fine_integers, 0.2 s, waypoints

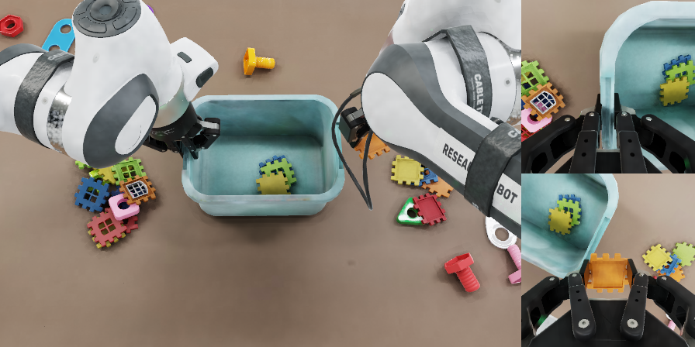R 503 -144 171, -4 13 -99, 52 -84 -13, 50. L 489 130 101, 1 -12 -99, 7 -99 12, 14. Camera 150 0 856, 38 2 -93, 6 -100 1
50346,-14410,17089,-28921,-8152,45,4993,48916,13014,10079,30187,1067,134,1432

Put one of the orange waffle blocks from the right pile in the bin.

50787,-9761,16567,-29193,-9900,-182,3566,48902,12992,10077,30188,1052,139,12
